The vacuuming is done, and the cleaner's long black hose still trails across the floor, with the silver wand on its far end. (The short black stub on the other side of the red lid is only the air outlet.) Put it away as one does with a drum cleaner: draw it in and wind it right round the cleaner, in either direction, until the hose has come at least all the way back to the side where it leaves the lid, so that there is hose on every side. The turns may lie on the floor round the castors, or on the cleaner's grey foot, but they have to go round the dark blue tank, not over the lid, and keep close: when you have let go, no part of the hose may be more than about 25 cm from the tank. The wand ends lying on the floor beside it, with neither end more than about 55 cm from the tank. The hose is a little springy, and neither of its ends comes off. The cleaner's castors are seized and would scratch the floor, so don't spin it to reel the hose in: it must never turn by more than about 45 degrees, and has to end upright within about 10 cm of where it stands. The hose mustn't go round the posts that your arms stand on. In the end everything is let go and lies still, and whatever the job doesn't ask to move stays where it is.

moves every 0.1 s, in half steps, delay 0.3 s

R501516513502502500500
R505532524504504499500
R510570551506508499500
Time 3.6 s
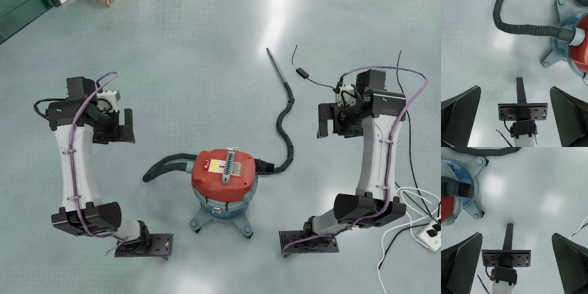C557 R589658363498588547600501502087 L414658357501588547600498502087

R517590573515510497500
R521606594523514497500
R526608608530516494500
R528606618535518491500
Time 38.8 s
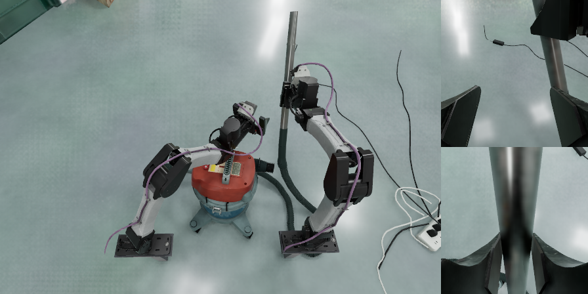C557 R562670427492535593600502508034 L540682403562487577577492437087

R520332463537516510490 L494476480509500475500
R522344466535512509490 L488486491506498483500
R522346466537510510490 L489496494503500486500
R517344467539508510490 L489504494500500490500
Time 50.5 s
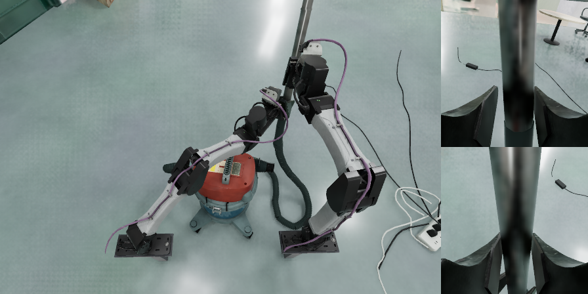C557 R561640422500516599600504499034 L563666413563476574571479432043

L496486499
L498486500
R500504500 L498486500
R500504500 L498486498
R500504500 L498488500
R500504500 L498488500
R500504500 L498488500
R500504500 L498488500
R500504500 L498488500
R500504500 L498488500
R500504500 L498488500
R500504500 L498488500
R500504500 L498488500503500496519
R500504500 L498490500503500496519
R500504500 L498490498503500496517
L502510500
L509546506492500509500
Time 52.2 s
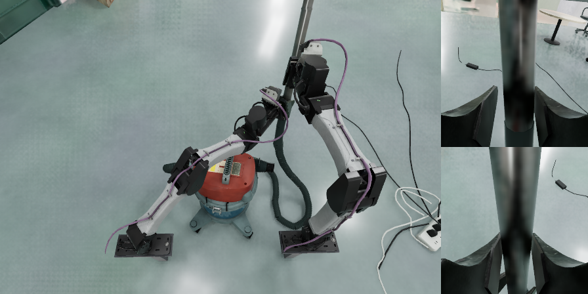C557 R561640422500516599600505499034 L563663413563473573570479432060

L514570511489500514500
L514572511489500514500
L512560511486524507500
L510546510485546501500
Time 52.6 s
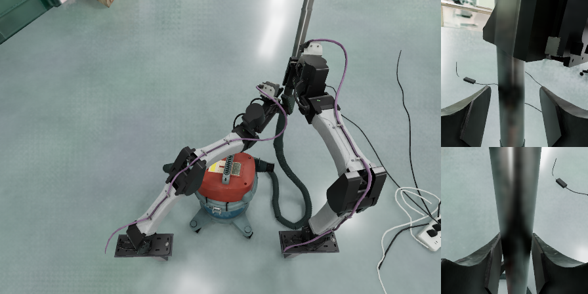C557 R561640422500517599600505499034 L561655412561466572569478431061

L511544508485542501500
L509542508489530504500
L516544499492520507500
L524544491494516507500
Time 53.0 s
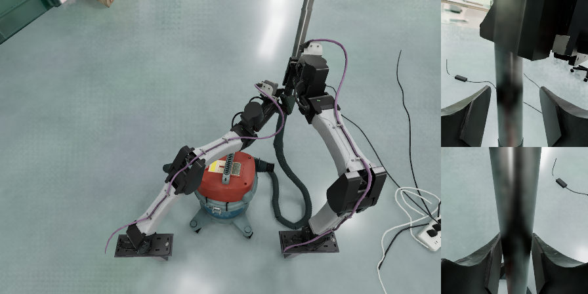C557 R561640422500517599600505499034 L561655413568467566561474425061

L524544491494512507500
L522544494494510507500
L519542498494506507500
L515534499494504507500
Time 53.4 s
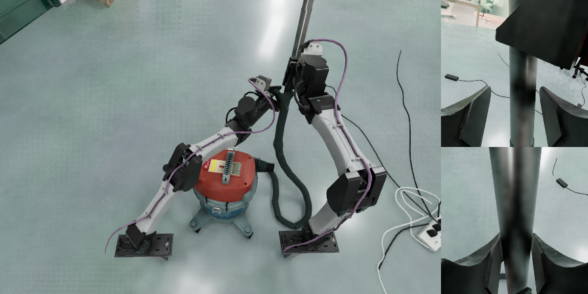C557 R561640422500517599600505499034 L560656414571468563557473422061

L509518498
L505500497
L501490496
L498488498
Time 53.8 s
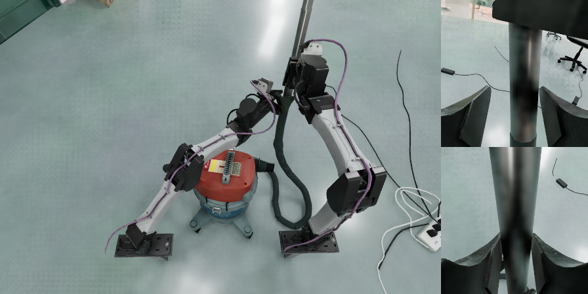C557 R561640422500517599600505499034 L562662414574473562556472422061

L498492500
L498494502
L498494502
L498494502
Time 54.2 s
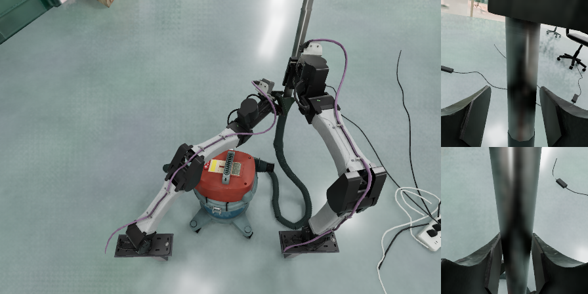C557 R561640422500517599600505499034 L562662413574473561555472421061

L498494502
L498494502
L498494502
L501496496
L504496491
L504496491
L504498493
L499498496
L496498499
L496498501502498498460
L496498501502498498460
L496498501502498498460
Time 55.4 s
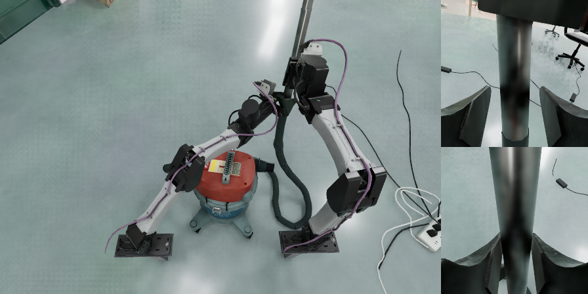C557 R561640422500517599600505499034 L564662412575473561554472421061

L496498501502498498467
L496498501502498498467
L496498501500498498467
L496498501
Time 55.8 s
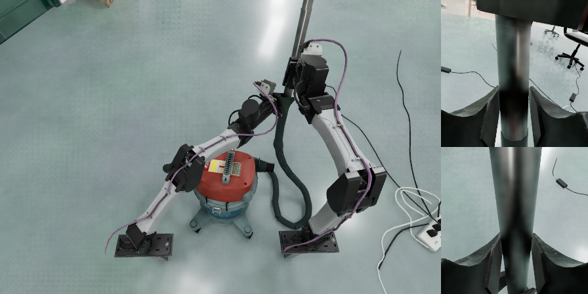C557 R561640422500517599600505500034 L564662412575473561554472421034

L496496501
L498496502
L498496502
L498496502
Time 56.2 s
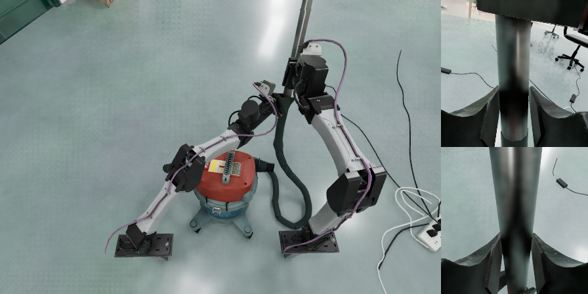C557 R560641422499517599600504500034 L563662412574472561554472421034

L498496502
L498496502
L498496502
L498496502
hold
L498496502
L498496502
L498496502
R500498502502502500520 L498496502
R502498502502502500520
R502498502502502500519 L498496502
R503522496490500498500 L499480496505502497490
R502534492484500497500 L500460492510504492490
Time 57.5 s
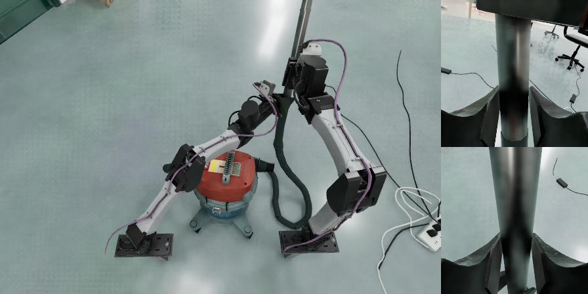C557 R560638423499512599600506500051 L563665413574475562556472422035

R502536492485500495500 L500456490512504490490
R502534492485500495500 L500458490512504490490
R503520478485500495500 L500458492512504490490
R504502464486500497500 L497458493510502490490
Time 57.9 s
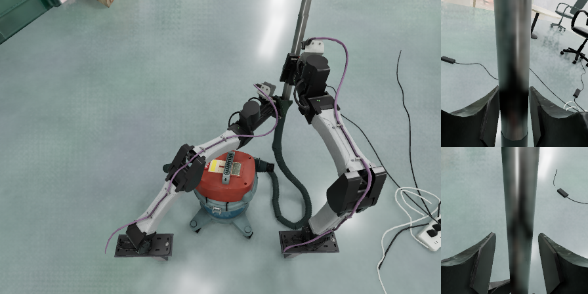C557 R560636423499510600600507500053 L563667413574479564557471423034

R509468426492500498509 L500462492510502492490
R515432393496500499509 L500468492508502493490
R567448394498502500517 L499474494507502495490
R617484412494504499512 L499480496
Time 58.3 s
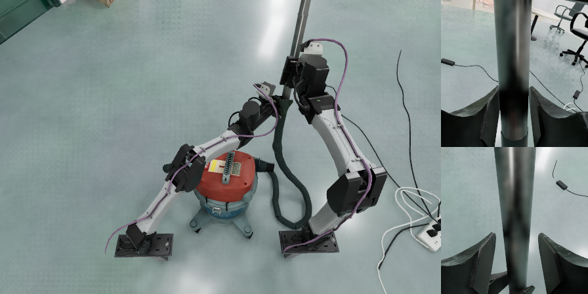C557 R561639420500516599600505499056 L563666413574476563557471423034

R652540448484504499516 L498484498
R652588477472498498509 L498488500
R627618498465492501510 L498490500
R618626502462488504505 L500490500
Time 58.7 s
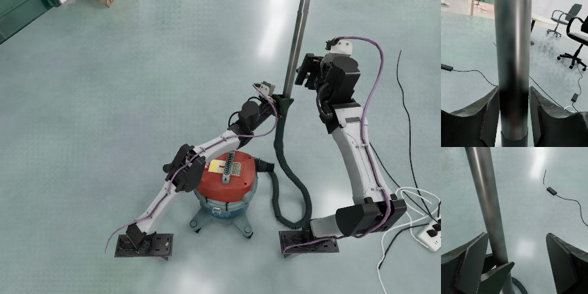C557 R581624403510509599599507490076 L563664412574473562555472422034

R604642510457492509500 L515492489502502502490
R599664517452498512500 L529494478504504503490
R587684516445504517500 L566508449508510510490
R583688511443508519500 L598534423508514518490
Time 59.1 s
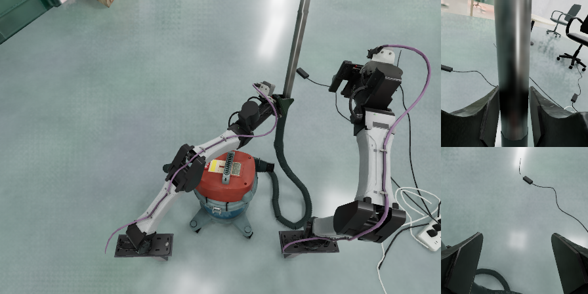C557 R608634401518520596598507480085 L563662412574472561555472421034

R581692505443514521500 L619566392509518526490
R584690499443518521500 L630610378507520536490
R587682496446522521500 L615652371503518544490
R591676495446524521500 L593662368501514543490
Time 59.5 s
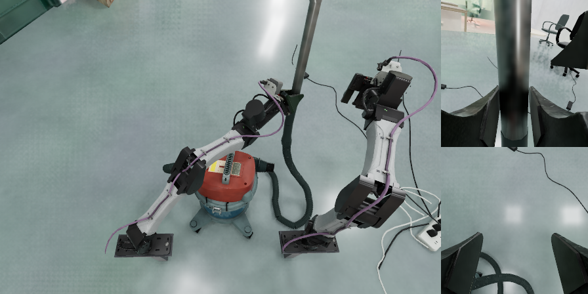C557 R625659403523544586595509470085 L572646400575460552549480415034

R595674477448526524500 L540662369498510538490
R594674463450526526500 L490622365500508529490
R588674433451526528500 L435550364504506509490
R583670417451526530500 L403476367511504488490
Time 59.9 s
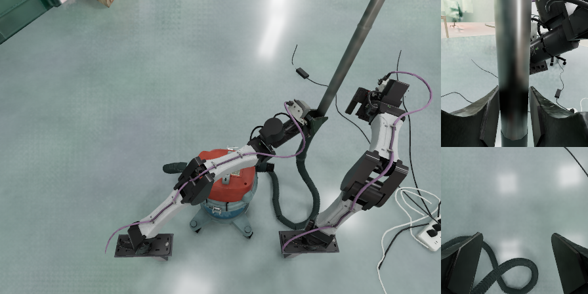C557 R640683404528565570589510456085 L588662376586470541541493409034

R570668400450526532500 L396444364513506476490
R560664392450524532500 L403450359512508474490
R538668379449524536500 L414478355508512481490
R525672374449524538500 L421510352504514491490
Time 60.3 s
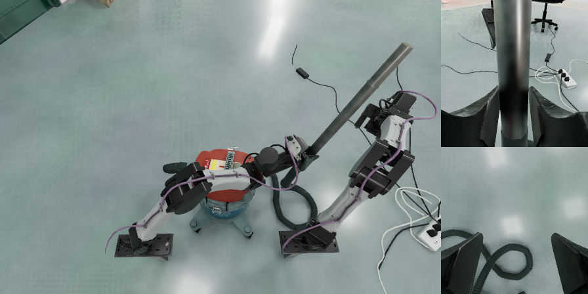C557 R657705395529581551580509440085 L577672352591478534534497406034

R510672367449524540500 L420534356502518500490
R498672363448524544500 L415544359499518504490
R490664355451524547500 L418548358498522508490
R483658347453524549500 L425548351500524510490
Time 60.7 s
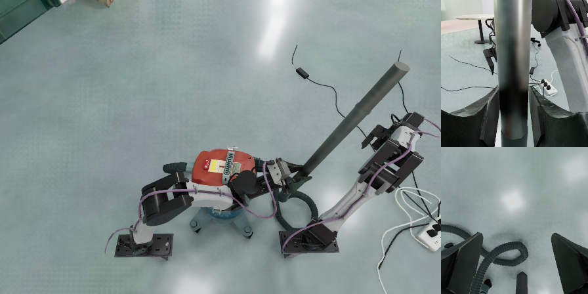C557 R667726378524592530569506428085 L564666326592467522524501403034

R475644348457522550500 L445552345499528512490
R468634350458522553500 L460560342501532516490
R458606379463516547500 L477570340500532520490
R451582402471510543500 L485578339501534525490
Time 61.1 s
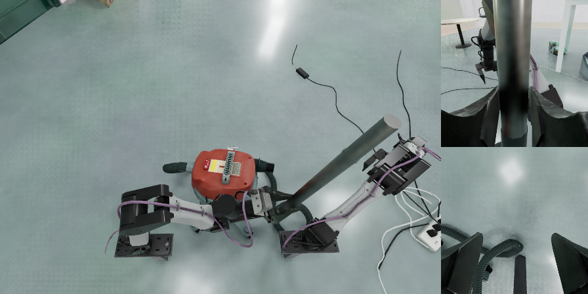C557 R672748359511599511556503417085 L552666301594466507509505401034

R443552433476502534500 L497582338504532528490
R444532457482496529500 L507588342506532532490
R443526470484494525500 L521596341507530534490
R443526472486494526500 L538604340510530539490
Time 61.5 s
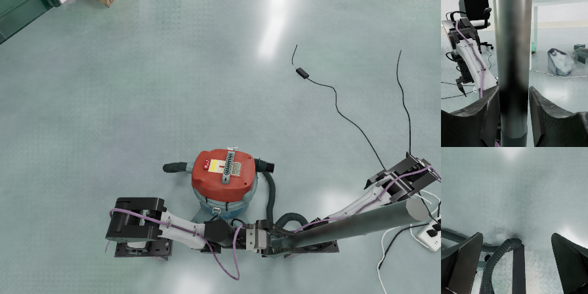C557 R674759345500600500547500412085 L550666273593466486488509401034

R443528472486496526500 L541620335514528542490
R443528472486496526500 L537638334517526546490
R445526472487496524500 L532646331518526549490
R456518478490496520500 L530646329521526547490
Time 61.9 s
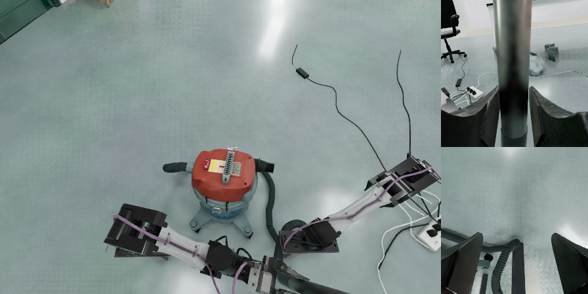C557 R674759345500600499547500412085 L552664247589467468470513405034

R468506485493498513500 L524642329519524547490
R479500493496498507500 L516638326517524545490
R488498498 L502630318515526544490
R492500500 L492626316511526543490
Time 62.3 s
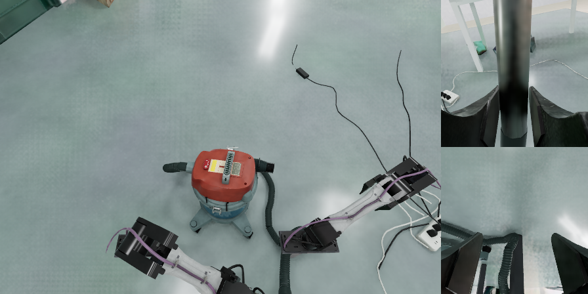C557 R668763342491599495549500413085 L557671221586478453456517412035

R494500499 L482624316509526543490
L477626319509524545490
L466626321507524546490
R505496503 L453616314503526546490
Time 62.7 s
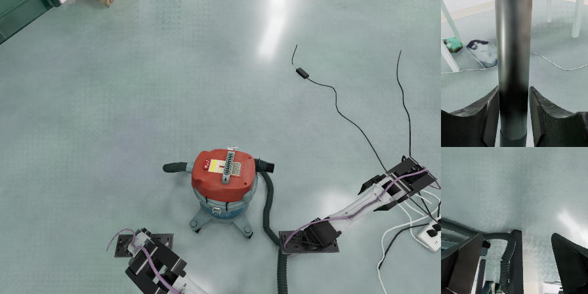C557 R667763341489599494549500413085 L557674193580486441443517419035

R505496503 L438608311499528545490
R505496503 L431606316497528544490
R505496503 L417602331490526549490
R505496503 L408600346488526549490
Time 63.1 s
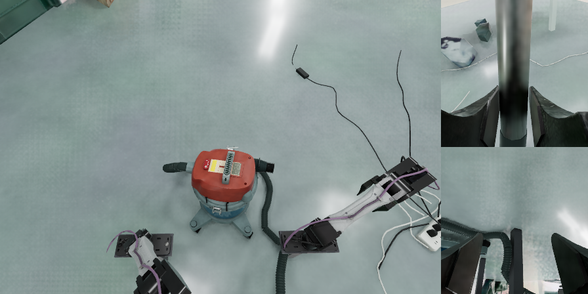C557 R666763341488599493549500413085 L554678166573494432433514427035

R505496503 L422610394492518547490
R505496503 L441618430492512545490
R505496503 L470620467500506539490
R505496503 L490612481504502531490
